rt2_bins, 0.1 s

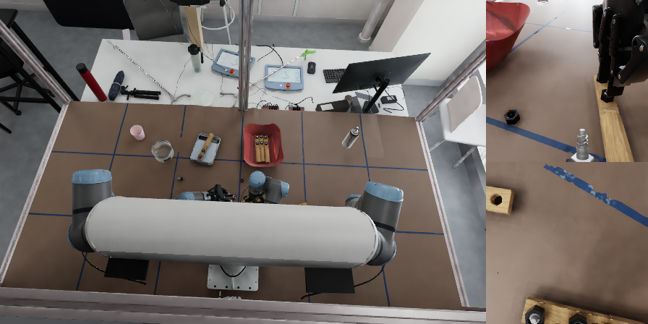R 339 -96 50, 0 -1 -100, -51 86 -1, 32. L 344 33 40, 26 -74 -61, -94 -33 0, 21. Camera -155 -25 1609, 42 0 -91, 4 -100 2

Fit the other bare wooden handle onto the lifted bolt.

0 122 121 130 128 128 152 138 129 134 152 113 124 126 255
